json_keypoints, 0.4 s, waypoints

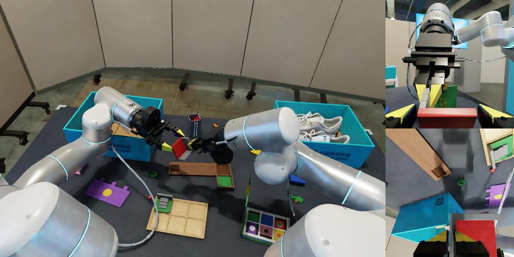R 680 32 249, 38 65 -66, -87 50 0, 7. L 679 79 251, -51 -86 -5, -86 51 0, 70. Camera 15 -3 911, 75 3 -66, 7 -100 4
{"right": {"points": [635.1, -46.8, 327.6, 692.0, 24.9, 248.8, 668.7, 38.3, 248.8]}, "left": {"points": [739.4, 182.5, 256.9, 640.0, 101.9, 251.0, 717.4, 56.4, 250.7]}}

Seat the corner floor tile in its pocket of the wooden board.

{"right": {"points": [634.8, -46.5, 327.8, 688.7, 27.1, 249.1, 671.4, 37.1, 249.2]}, "left": {"points": [741.7, 186.5, 264.3, 642.5, 105.8, 258.3, 719.6, 60.5, 258.0]}}
